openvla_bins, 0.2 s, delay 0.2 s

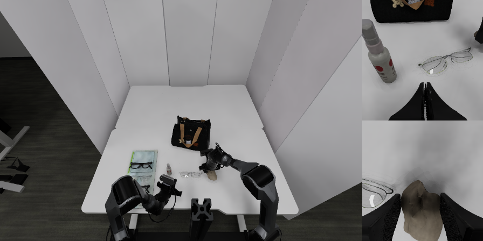R 173 301 993, -1 58 82, 97 -18 14, 51. L -36 351 930, 38 -19 90, 91 26 -33, 0. Camera 973, -2 -69 -72

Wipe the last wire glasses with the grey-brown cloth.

129 131 131 129 126 127 101 128 128 128 128 128 128 0
